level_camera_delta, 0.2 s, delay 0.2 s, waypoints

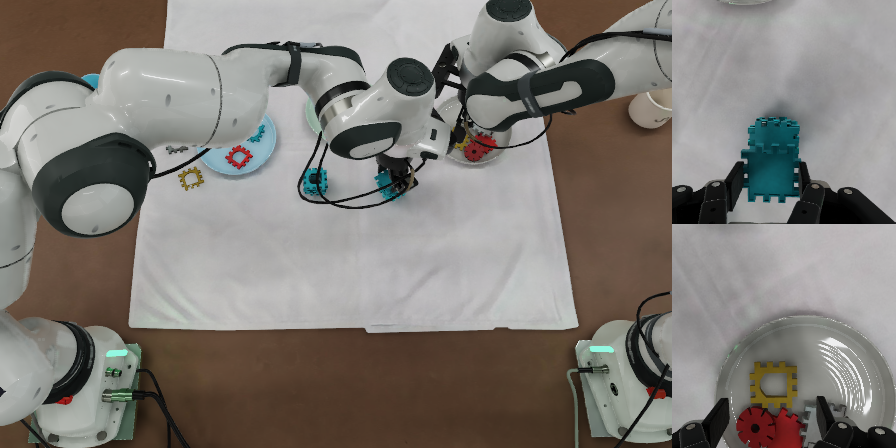R 268 972 588, 0 100 -1, 43 0 90, 75. L 95 948 450, 1 100 1, 50 1 -87, 50. Camera 1031, -2 94 34, 100 2 0

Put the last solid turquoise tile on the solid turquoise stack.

R500500500500500500499 L510526506501499500480
